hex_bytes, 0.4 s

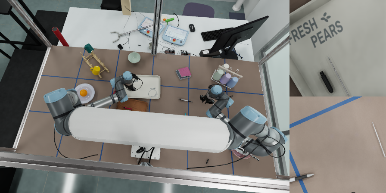R 571 1515 506, 1 100 0, 88 -1 -47, 26. L -139 1589 663, 0 100 0, 84 0 -54, 20. Camera 1650, 0 94 35, 100 -1 0

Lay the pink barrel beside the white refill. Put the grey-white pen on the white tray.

7CF7A881F80E7E5848B38700880806801804A21C6A
